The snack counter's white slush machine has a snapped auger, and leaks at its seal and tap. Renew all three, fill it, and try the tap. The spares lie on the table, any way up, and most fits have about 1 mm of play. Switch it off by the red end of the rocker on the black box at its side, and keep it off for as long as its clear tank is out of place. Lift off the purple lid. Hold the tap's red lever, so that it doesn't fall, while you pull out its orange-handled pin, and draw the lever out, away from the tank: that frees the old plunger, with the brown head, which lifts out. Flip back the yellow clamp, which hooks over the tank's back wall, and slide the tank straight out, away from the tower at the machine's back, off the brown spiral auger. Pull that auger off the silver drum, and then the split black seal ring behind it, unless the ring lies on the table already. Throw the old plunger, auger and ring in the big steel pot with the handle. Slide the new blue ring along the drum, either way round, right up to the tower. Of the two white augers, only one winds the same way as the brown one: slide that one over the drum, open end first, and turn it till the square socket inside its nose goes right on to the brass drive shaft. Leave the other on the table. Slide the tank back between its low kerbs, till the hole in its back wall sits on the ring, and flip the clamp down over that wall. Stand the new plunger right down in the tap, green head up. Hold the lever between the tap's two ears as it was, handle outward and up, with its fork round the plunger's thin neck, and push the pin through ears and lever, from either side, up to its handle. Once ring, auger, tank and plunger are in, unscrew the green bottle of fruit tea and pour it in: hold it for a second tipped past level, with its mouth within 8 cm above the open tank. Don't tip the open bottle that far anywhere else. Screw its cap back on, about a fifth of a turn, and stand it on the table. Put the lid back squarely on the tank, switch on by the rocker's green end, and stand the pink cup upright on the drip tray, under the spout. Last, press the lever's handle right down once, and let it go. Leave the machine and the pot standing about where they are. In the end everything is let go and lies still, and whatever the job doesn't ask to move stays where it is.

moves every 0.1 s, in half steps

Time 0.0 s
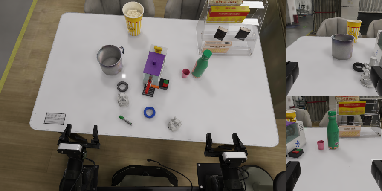C568 R583699291498510599600502502089 L441699299507503600600503493090

R490472510488494491500 L516472509500508494500
R483446523473490483500 L533444518497516488500
R463360566489480472500 L556360547521524479500
R447288605512472465500 L569280571547528470500
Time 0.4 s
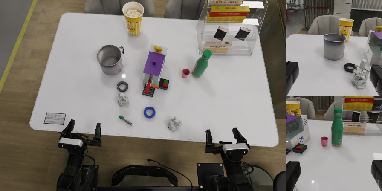C568 R580692294493521598600497507089 L445696302514507599599500486090

R448322633502470462495 L580294594543522468492
R457384642482474459495 L587342604527516471491
R451452640466472458480 L591418608505506482481
R440482637462466464482 L593460610494500490485
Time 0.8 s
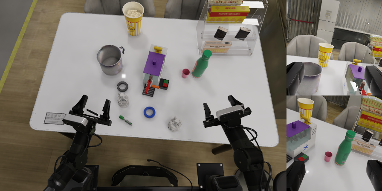C568 R570670319481534592593476528073 L461671321526492596595485473072

R428496630469460469474 L603492599492496498480
R424502624473458473483 L614508587492498504487
R417514614477456477477 L629548568485502513482
R411518604481454479484 L639578552479504519487
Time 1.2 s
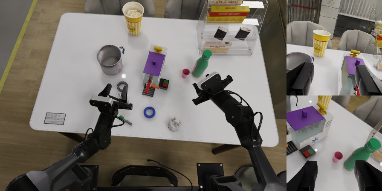C568 R559677342470556577579470553041 L480682335524507597596487477048

R408528592483452483478 L636604530473506523484
R406532582485452487485 L627612512473508525490
R403560565479448489479 L606602497477510521495
R400584549473444489486 L590588488479512519500
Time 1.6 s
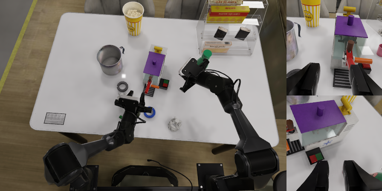C568 R545692359458569559560472575013 L498708337523532592597498476035

R407602526470442491484 L560536489490510508500
R414604510470442493490 L538492494500508500500
R432586491472450497500 L524462497506508494500
R443568479474456499500 L522454499510508492500
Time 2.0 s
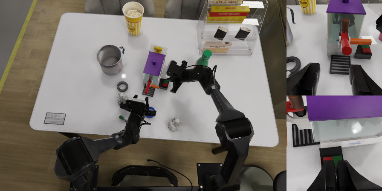C568 R534720364452582531536486592000 L501715336521538590597502476035

R461514472484470505500 L522452499510508492500
R473466473494480508500 L520452499510508492500
R479432477500488510500 L518456499508506492500
R481420479504490510500 L514466499506506494500
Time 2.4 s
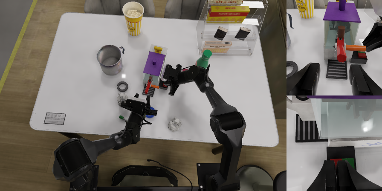C568 R532728364451584523529491595000 L503711336524535591597500474035

R481422477502492510500 L508482498
R483426475502492510500 L504494498
R485432479502492510500
R489444484502494508500
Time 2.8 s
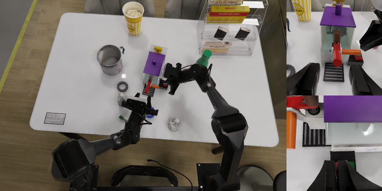C568 R530722362448582522527492596000 L504709336526534590596499473035

R494468490
R498488494
hold
hold
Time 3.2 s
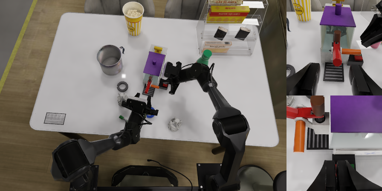C568 R529719361446582522526491596000 L504709336526534590596499473035

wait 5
R506526506502502498500
R509550512504502498500
R511570516506502498500
R509584516
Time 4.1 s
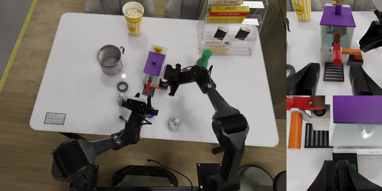C568 R530725361447581523526490596000 L504709336526534590596499473035

R506586510
R508580508
R506568508
R506562508500500500500
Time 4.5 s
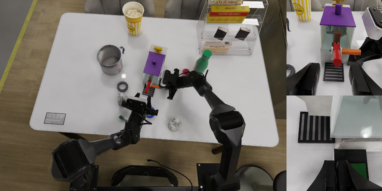C568 R529736362446581524526489596000 L504709336526534590596499473035

R506542506
R508530502
R510526500
R510524500
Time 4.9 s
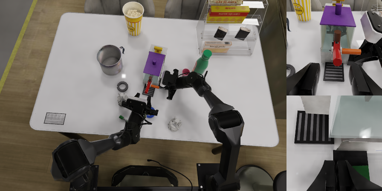C568 R529737362445580525526488596000 L504710336526534590596499473035

R510524500
R510524500
R510504496
R508486492494500498500
R508466494
R508448496
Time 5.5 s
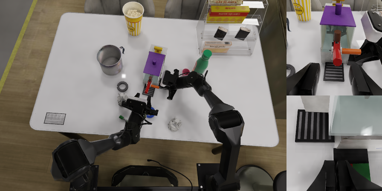C568 R530737362446581523526490596000 L504710336526534590596499473035

R506436500
R502426504506500500500
R500438504506500502500
R498454504506500502500
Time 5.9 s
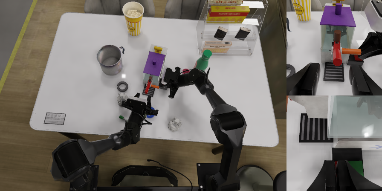C568 R531732362447582522526491596000 L504710336526534590596499473035

R498466504
R498468504
R498468504
R498468504
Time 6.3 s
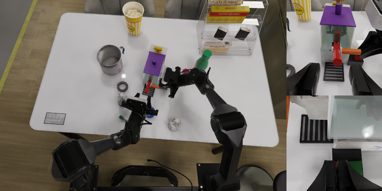C568 R531730362447582523526491596000 L504710336526534590596499473035

R498474504
R498484502
R498494500
R500498500
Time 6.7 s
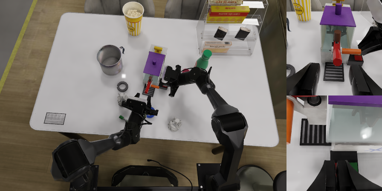C568 R530728362446581524526489596000 L504710336526534590596499473035

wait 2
R507476484500504500500
R514452467502510502500
R522420447500518506500
R525402437498522508500
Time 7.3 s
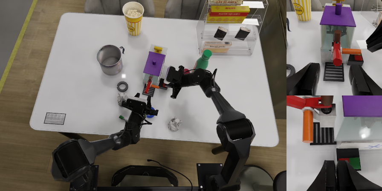C568 R532717356446580527531489594000 L504710336526534590596499473035

R514390459503536514500
R503386484507548518500
R494408506507550518500
R487428521509546518500
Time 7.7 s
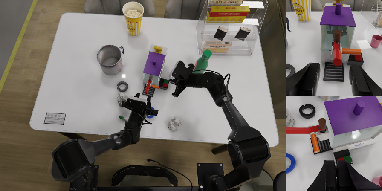C568 R534698353448574542553489584000 L504710336526534590596499473035

R479442531509542518500
R476444539511544518500
R459438568515552523516
R446430595521558529516
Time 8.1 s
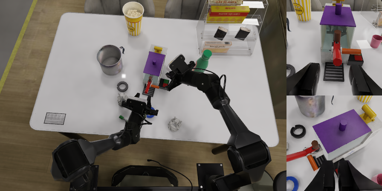C568 R530688357454568556573493568009 L504710336526534590596499473035

R439468605517548525534
R441516603509536520523
R450548582502520510514
R459552566500514506500
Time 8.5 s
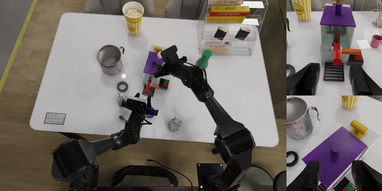C568 R522692369460566563586502552039 L504710336526534590596499473035

R472526545506506504500
R481502531510502502500
R489488523514500499500
R491484520514500499500
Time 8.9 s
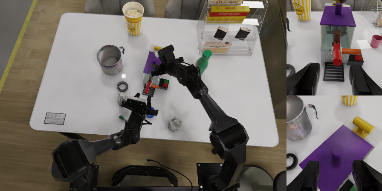C568 R520695372461568562587504550039 L504710336526534590596499473035

R491486520514500499500
R491486518514498499500
R493488516514500499500
R495488514510500500500
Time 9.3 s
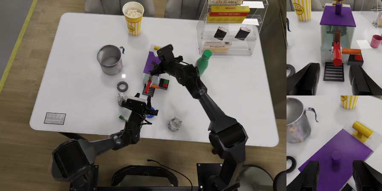C568 R519694373461565565587502550039 L504710336526534590596499473035

R498492510508500502500
R500496504
hold
hold
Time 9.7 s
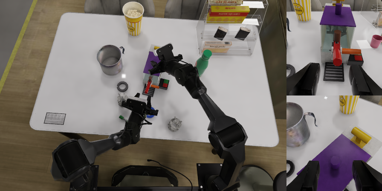C568 R519693374461563567587501550039 L504710336526534590596499473035

hold
hold
hold
hold
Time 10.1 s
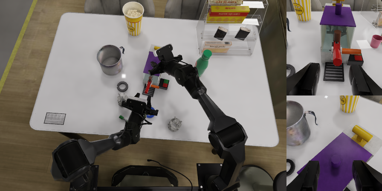C568 R519694374461564566586501550039 L504710336526534590596499473035

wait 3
R495508514502502500500
R489520529506502500500
R486532537506502500500
R484542537
R485546527498502498500
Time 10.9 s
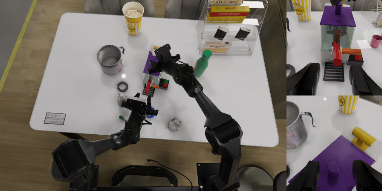C568 R517699378461562568587500550039 L504710336526534590596499473035

R487544519496500498500
R491526512
R494512508
R496500504
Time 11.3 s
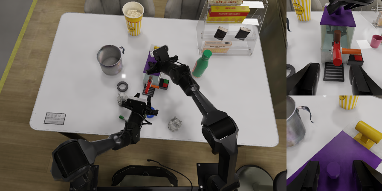C568 R516704380462564567587500549039 L504710336526534590596499473035

R496496504
R496498504
R496498504
hold
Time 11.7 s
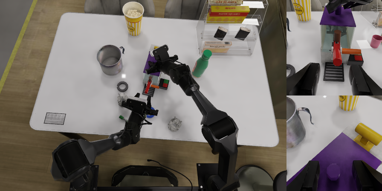C568 R516703380462564567587500549039 L504710336526534590596499473035

hold
hold
hold
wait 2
R500500498500500500467
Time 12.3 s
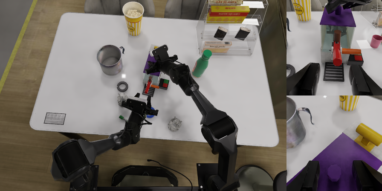C568 R516703380462564567587500550033 L504710336526534590596499473035

R500500498500500500467
R500480494500500500481
R504458492498500498492
R527444473498506498492
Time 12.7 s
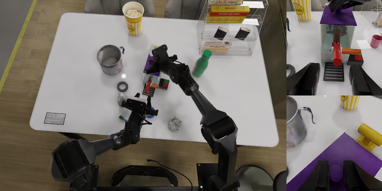C568 R516702379462565566587500550016 L504710336526534590596499473035

R548432456500512500492
R579448436504518502490
R601472423506520502490
R623508428504524502490
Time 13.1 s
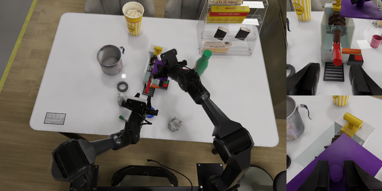C568 R526695368467565568590500543016 L504710336526534590596499473035

R642534443502526502490
R650556455500528502490
R650568461500528500490
R644576453498528500490
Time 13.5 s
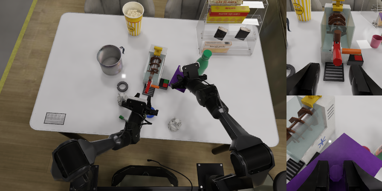C568 R550704358478566572596502528016 L504710336526534590596499473035

R640580445498528500490
R633584430496530498490
R630588420494532496490
R624590422496532496490
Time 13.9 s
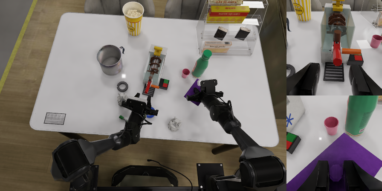C568 R571715346490567574599502511016 L504710336526534590596499473035

R623592432500532496490
R610604461502530498490
R599614483502526498490
R570606499500518498490
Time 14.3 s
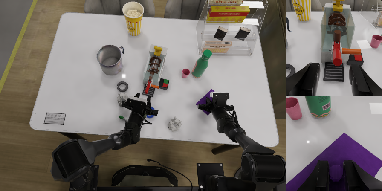C568 R589729340504565576600501494016 L504710336526534590596499473035

R550594502500512500490
R528572503500506500490
R516558503502504500490
R508544498
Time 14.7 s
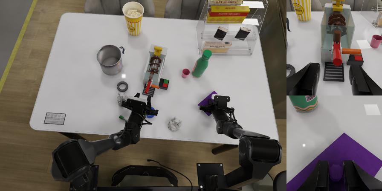C568 R593737341507562578600500491016 L504710336526534590596499473035

R506534494
R504528490494500500490
R504526490492500500490
R505526488492502500490
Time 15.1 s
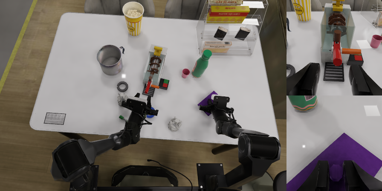C568 R593738342507562578600500490016 L504710336526534590596499473035

R504522490494500500490
R502516492
R502508498
R500504498
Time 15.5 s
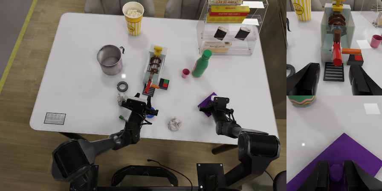C568 R594740341507563577600500490016 L504710336526534590596499472035

R500504498
R500504498
R500504498
R500504498
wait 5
R500502498498500500519 L515488521494506490500
